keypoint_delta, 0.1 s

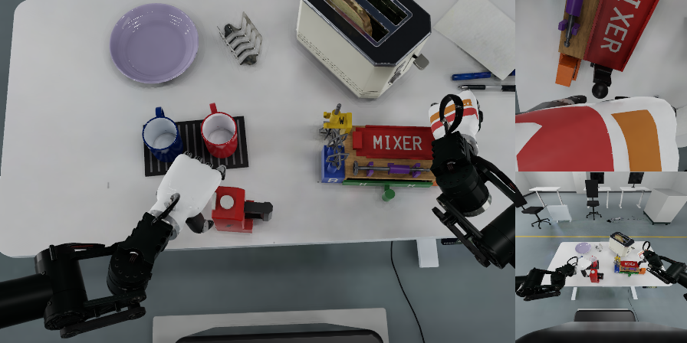R 367 937 333, 24 97 8, -30 -1 95, 33, tips -51 105 196, -57 159 213, -55 106 159, -75 108 152, -96 111 146. L -75 905 197, 50 86 -3, 24 -10 96, 73, tips 32 91 188, 35 193 196, 42 129 142, 58 138 132, 77 146 123. Camera 1075, 0 97 26, 100 0 0

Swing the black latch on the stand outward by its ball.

R505512501502500493498501506t500500500i500500500 L500500500501500506499501494t500501500i500499500r500500500
